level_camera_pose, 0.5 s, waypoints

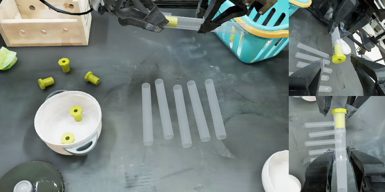R 99 239 343, -49 87 -1, -2 0 100, 18. L 29 240 339, 91 31 -28, 2 -70 -72, 46. Camera 426, 2 78 62, 100 -2 0
R525560336451587499498500600018 L507560335591531472502430428046

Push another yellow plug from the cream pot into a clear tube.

R523563342452588501500498600000 L495562333587536467510421439030
